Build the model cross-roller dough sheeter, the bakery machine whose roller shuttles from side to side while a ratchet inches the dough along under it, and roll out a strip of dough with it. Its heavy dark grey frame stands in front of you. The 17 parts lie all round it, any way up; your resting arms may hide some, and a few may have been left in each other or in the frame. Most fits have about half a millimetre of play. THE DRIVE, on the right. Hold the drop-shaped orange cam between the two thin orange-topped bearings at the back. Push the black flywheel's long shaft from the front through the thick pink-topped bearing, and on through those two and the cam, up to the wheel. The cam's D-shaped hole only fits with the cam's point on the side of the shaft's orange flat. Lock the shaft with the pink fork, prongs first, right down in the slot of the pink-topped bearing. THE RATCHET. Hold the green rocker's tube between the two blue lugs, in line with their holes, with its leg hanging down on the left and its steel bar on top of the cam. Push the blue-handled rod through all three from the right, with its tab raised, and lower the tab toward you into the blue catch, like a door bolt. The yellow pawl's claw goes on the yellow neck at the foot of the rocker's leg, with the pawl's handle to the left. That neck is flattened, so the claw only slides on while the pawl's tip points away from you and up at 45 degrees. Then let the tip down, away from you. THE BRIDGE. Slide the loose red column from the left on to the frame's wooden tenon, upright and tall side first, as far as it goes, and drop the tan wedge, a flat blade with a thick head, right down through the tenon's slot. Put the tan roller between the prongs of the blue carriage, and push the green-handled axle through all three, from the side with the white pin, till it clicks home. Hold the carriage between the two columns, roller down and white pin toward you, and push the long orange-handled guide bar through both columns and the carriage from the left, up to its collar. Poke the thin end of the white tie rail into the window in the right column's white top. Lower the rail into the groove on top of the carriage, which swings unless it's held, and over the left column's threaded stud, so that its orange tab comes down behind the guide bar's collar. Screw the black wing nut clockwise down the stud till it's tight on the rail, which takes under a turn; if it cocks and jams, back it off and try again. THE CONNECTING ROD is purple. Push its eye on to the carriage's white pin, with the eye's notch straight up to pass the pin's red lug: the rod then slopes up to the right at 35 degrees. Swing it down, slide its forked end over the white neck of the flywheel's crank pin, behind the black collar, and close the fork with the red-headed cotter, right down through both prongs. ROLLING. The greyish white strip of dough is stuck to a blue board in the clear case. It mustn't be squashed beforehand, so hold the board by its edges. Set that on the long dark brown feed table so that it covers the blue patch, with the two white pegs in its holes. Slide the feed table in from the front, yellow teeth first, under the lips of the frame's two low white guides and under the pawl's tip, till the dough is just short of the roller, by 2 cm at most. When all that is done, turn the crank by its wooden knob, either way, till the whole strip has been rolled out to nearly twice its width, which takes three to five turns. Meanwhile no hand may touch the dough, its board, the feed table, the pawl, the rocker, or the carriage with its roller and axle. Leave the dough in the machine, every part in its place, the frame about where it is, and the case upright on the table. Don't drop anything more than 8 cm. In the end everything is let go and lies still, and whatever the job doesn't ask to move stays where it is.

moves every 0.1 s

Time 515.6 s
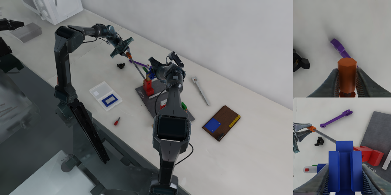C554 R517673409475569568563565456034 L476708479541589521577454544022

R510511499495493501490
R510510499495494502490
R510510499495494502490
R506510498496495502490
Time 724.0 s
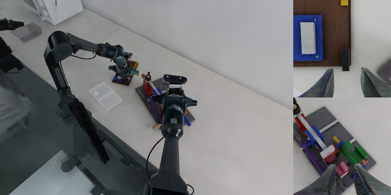C554 R533664364514575565598496483023 L475711435507597525597500476034

L502518508
L502517508
L500519508
L499519509
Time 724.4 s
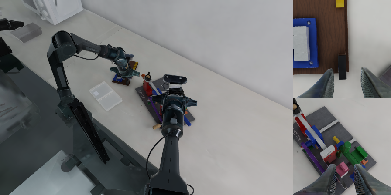C554 R533664364514575565598496483023 L477715436508596525597499474034

L499519508
L498517507
L498515506
L498514505
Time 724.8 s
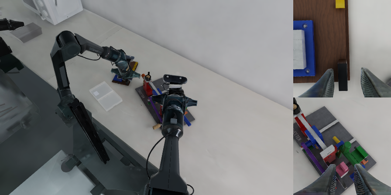C554 R533664364514575565598496483023 L477720438508596526597499474034

L498513505
L497510504
L497510504
L497511504
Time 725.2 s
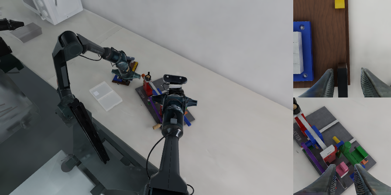C554 R533664364514575565598496483023 L477722439508596526597499474034

L497510504
L497508503
L496505503
L496505503
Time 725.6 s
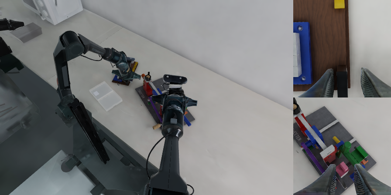C554 R533664364514575565598496483023 L478723439508596526597499474034

L496504502
L496504502
L497504501
L498502501
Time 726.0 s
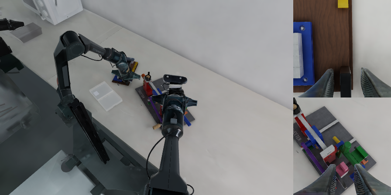C554 R533664364514575565598496483023 L477724439507597525597500475034

hold
hold
hold
hold
L500500500500501500465
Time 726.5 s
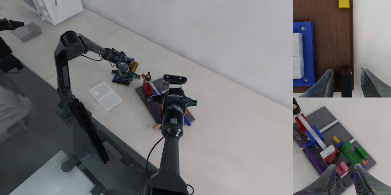C554 R533664364514575565598496483023 L477724439507597525597500475027

L500500500500501500465
L500500500500500500480
L500500500500500500490
L500500500500500500490
L500500500500500500490
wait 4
L500490500
L500480500
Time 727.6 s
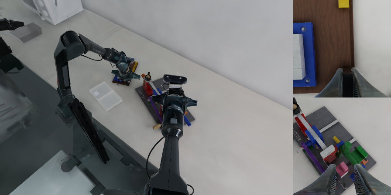C554 R533664364514575565598496483023 L477724439507597525597500474011

L498471495500501500490
L498464492501503500490
L494470480501507501490
L492477469501511502490
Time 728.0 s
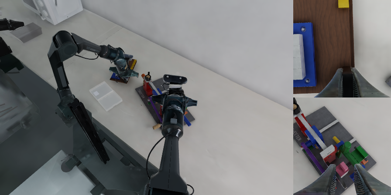C554 R533664364514575565598496483023 L474716436506597525596501471011

L489484462501513502490
L486489459501514502490
L484491459502515502490
L483492460503516502490
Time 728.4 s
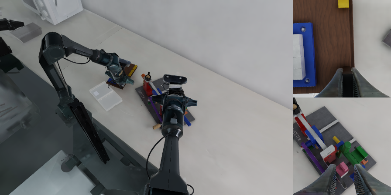C554 R533664364514575565598496483023 L470713422508597524590504457011

L483493461503517501490
L483494461503518500490
L485495465503516499490
L487496465503517498490
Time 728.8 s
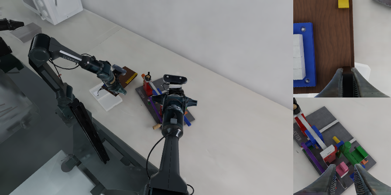C554 R533664364514575565598496483023 L463713410511596524580506440011

L488496463502518498490
L491496469502515498490
L494496467501516497490
L496496464500517496490
